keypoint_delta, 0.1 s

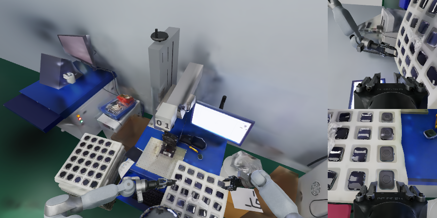R 399 1251 436, -48 85 21, 38 -2 93, 46. L 57 1120 404, 97 17 16, -17 98 -3, 32. Camera 1295, -1 73 68, 100 1 0

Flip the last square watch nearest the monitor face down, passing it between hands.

R501496500496501490503501508 L500500500499505500501496500
